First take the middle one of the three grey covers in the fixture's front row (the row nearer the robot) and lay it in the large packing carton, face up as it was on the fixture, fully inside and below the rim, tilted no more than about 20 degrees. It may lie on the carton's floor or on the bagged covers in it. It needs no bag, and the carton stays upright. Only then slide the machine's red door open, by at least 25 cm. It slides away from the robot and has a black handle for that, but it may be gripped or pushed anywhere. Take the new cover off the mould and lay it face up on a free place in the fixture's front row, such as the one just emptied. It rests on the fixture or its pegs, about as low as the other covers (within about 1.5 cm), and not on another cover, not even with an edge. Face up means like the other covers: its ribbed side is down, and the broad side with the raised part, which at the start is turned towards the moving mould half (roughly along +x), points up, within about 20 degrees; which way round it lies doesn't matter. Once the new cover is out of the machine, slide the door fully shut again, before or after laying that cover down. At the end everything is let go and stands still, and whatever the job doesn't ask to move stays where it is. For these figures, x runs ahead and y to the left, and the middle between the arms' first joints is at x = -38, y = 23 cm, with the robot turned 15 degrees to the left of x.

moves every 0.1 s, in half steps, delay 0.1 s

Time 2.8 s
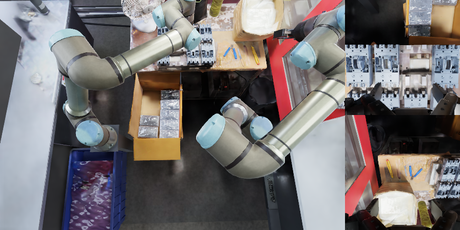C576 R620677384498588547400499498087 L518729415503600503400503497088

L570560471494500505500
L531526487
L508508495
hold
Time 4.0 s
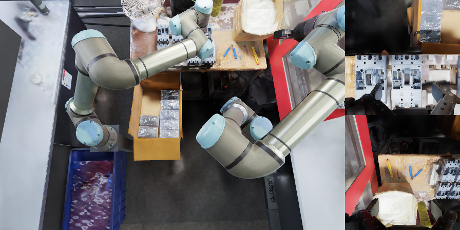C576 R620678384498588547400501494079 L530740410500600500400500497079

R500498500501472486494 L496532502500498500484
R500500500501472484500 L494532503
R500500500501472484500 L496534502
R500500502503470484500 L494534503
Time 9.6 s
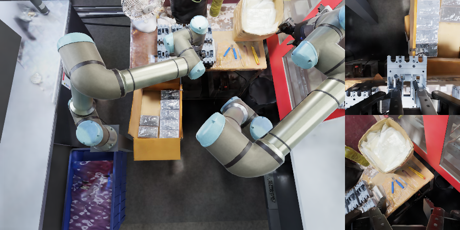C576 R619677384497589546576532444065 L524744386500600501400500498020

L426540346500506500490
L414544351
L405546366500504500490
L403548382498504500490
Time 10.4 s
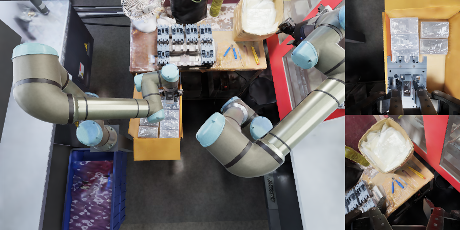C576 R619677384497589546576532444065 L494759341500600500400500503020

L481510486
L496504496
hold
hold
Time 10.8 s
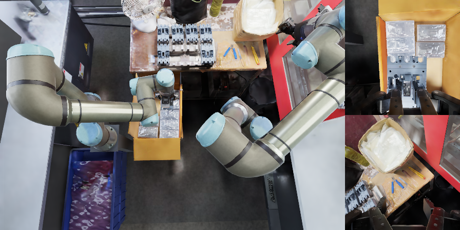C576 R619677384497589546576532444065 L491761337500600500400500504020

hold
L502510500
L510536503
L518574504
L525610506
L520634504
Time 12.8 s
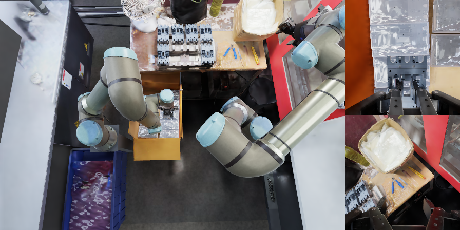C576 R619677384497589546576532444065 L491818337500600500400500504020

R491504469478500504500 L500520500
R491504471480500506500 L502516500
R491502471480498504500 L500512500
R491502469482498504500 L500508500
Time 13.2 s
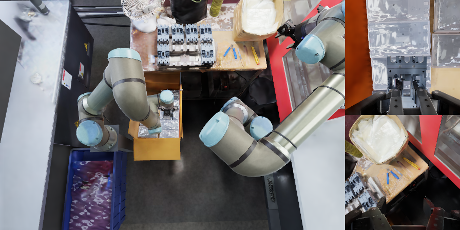C576 R618678379494594535576527440065 L491821337500600500400500504020

R491502469480496502500 L500508500
R491504467480498502500 L500510500
R492502477484498501500 L502508500
R492502477486498501500 L502504500
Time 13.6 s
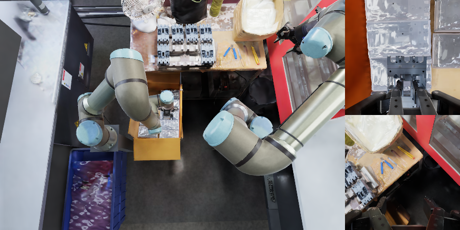C576 R616679373492597523576520439065 L490822337500600500400500504020

R494502474486496501500 L502502500
R493502467482496502500
R493502467482496502500 L500504500
R491502473484496501500
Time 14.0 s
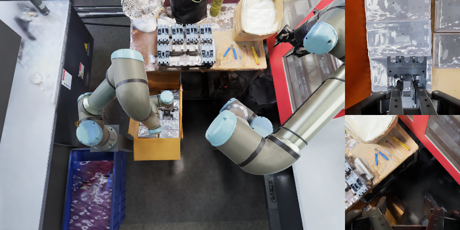C576 R615679368491599513577515439065 L491823337500600500400500504020

R493502472484496501500
R493502470484496501500
R493502467482496500500
R493502467484496499500
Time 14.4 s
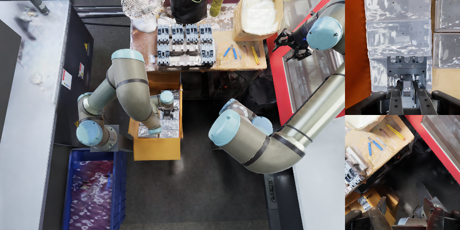C576 R614679362490599502579509439065 L491823337500600500400500504020

R493502467484496499500
R495502466484494501500 L500500500500500500525
R495502468484494501500 L500500500500500500525
R495502470484494501500 L500500500500500500525
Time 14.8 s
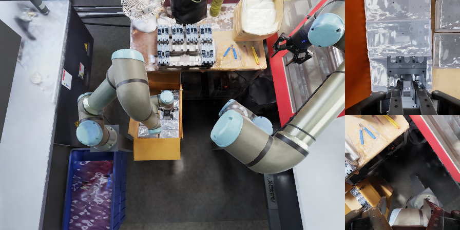C576 R613680356490599491581503441065 L491823337500600500400500504025

R496502474486496499500 L500500500500500500516
R496500476488496499500
R496500478490496499500
R496500482492496501500
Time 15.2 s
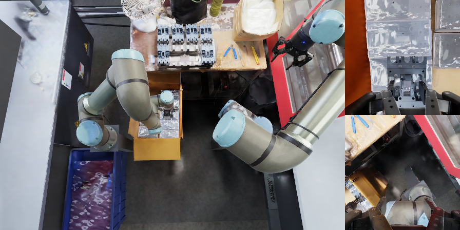C576 R612680351490598482582498443065 L491823337500600500400500504045

R497502490
R500500498
L500494500
L500488500
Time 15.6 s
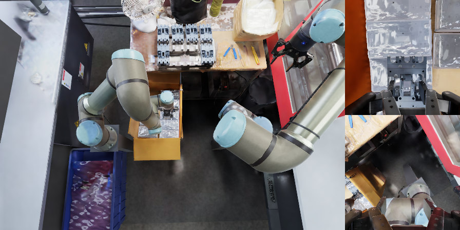C576 R612680350490597479583497445065 L491823337500600500400500503045

L500484500
L500484500
L500486500
L500488500
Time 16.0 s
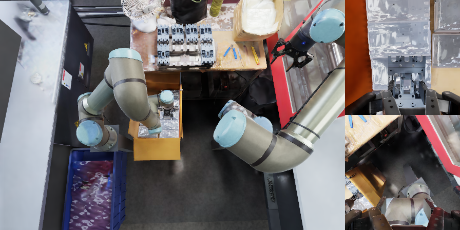C576 R612680350490597479583497445065 L491821337500600500400500503045

L500490500
L500490500
L498490500
L498490500
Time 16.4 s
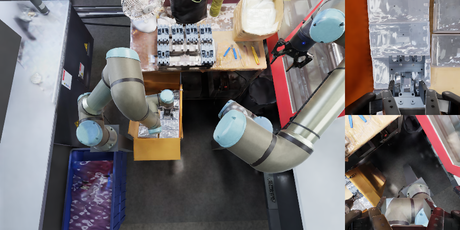C576 R612680350490597479583497445065 L491819337500600500400500503045

L498492500
L500492500
L500492500
L500492500
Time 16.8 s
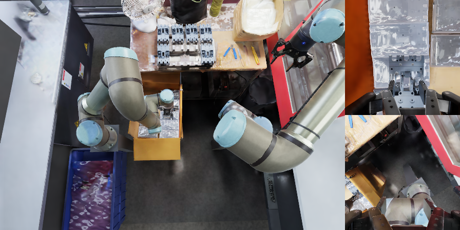C576 R612680350490597479583497445065 L491818337500600500400500503045

L500492500
L498494500
L498492500
L498494500
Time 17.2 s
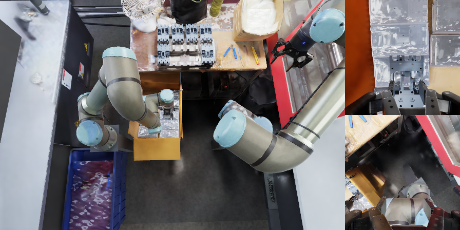C576 R612680350490597479583497445065 L491817337500600500400500503045

L500492500
L500494500
L500492500
L500496500
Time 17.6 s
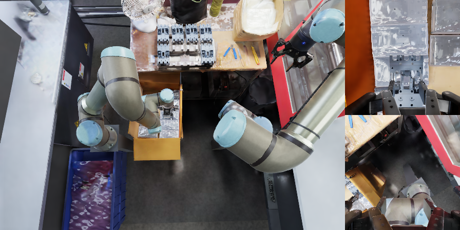C576 R612680350490597479583497445065 L491816337500600500400500503045

hold
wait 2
R499506490494498501500
R499520466482494500500
R500540430462484500500
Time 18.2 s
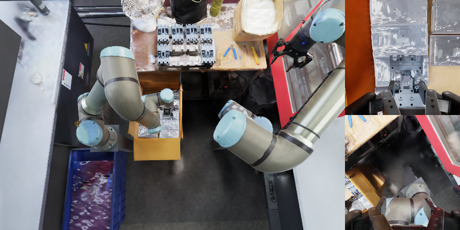C576 R612681348490597477584495445065 L491816337500600500400500503045

R503552397442474499500
R513548374426464499500
R526534363417454496500
R542514366411442496500
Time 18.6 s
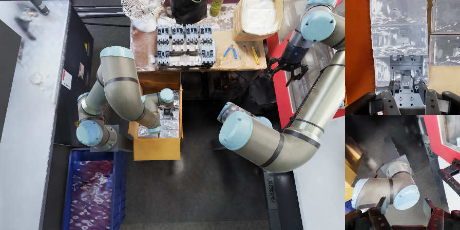C576 R613689329499581442591477466065 L491816337500600500400500503045

R557494382409434496500
R570478413409428498500
R577472447414426500500
R577474481422426503500
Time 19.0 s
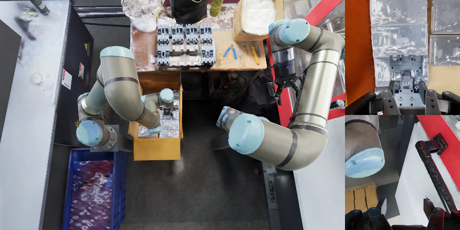C576 R624687309533538413593472523065 L491816337500600500400500503045

R569482506432432506500
R556490521442442507500
R541498526456456506500
R524500520472472505500
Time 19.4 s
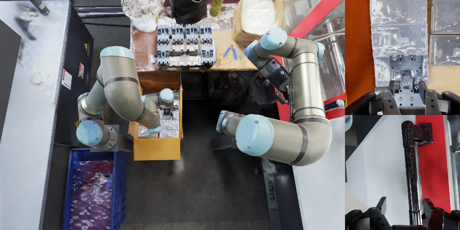C576 R636684310567504425575494566065 L491816337500600500400500503045

R509502509488488503500
hold
hold
hold
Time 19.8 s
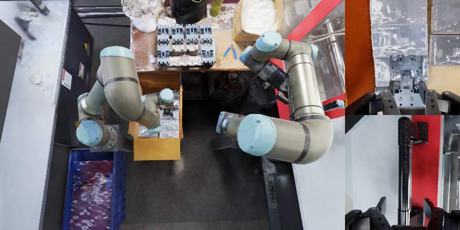C576 R639684312573500431569501573065 L491816337500600500400500503045

hold
R509500491500500500491 L500494500
R518500482500500500491 L500488500
R524500478500500500491 L500482500
R524500478 L500482500
R524500478 L500482500
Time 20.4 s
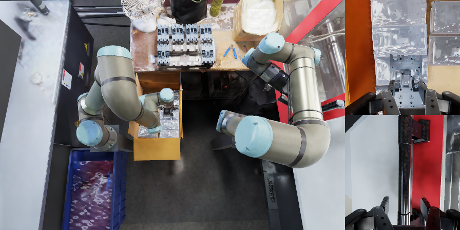C576 R642684309573500431569501573056 L491813337500600500400500503045

R524500478 L500484500
R524500478 L500484500
R519500484 L500488500
R518500482500500500491 L500484500
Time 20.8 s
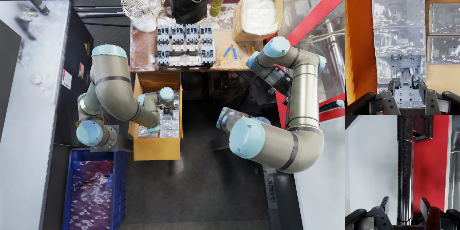C576 R646684305573500431569501573056 L491810337500600500400500503045

R520500482500500500491 L500482500
R524500476500500500491 L500478500
R524500478 L500480500
R522500478 L500480500
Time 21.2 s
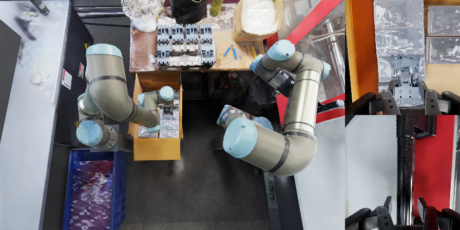C576 R650684302573500431569501573047 L491807337500600500400500503045

R522500480 L500480500
R513500487 L500476500
R505500493 L500470500
L500468500
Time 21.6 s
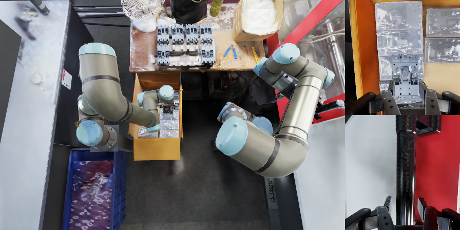C576 R653684299573500431569501573047 L491803337500600500400500503045

L500470502
L500470502
R500500502 L502468502
L502466500
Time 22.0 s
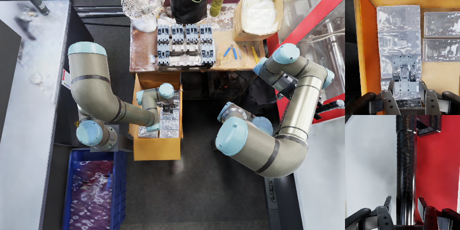C576 R653684298573500431569501573047 L490797337500600500400500504045

L502468500
R500500504502498498500 L502468500
R500500504 L502468500
R501500506 L502468502
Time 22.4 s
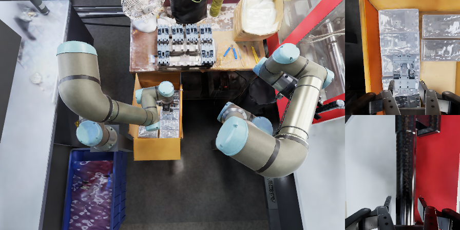C576 R653684299573499432568500573047 L490791337500600500400500504045

R500498504 L502470502
R501498506500498500500 L504468502
R501500506 L502468500
R501500508 L502466500
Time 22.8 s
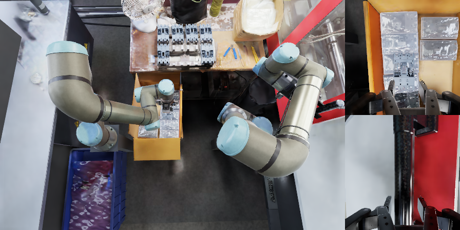C576 R653684300573499432568500573047 L490786337500600500400500504045

R501500506500498500500 L502470500
R501500510 L504468500
R501500510500494500500 L502468500
R501500512 L502466500
